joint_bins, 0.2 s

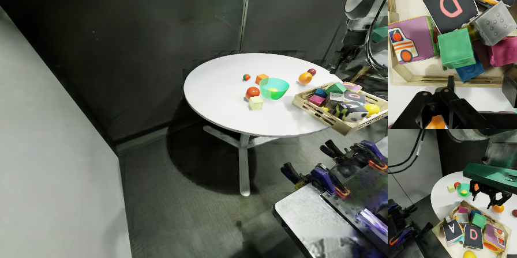R joints -33 22 -2 -114 -1 134 -31, 493 -341 176, -4 0 -100, 3 100 0, 64. Camera 130 531 549, 66 -24 -71, -42 -90 -8

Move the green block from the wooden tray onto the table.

126 128 128 129 129 127 125 188
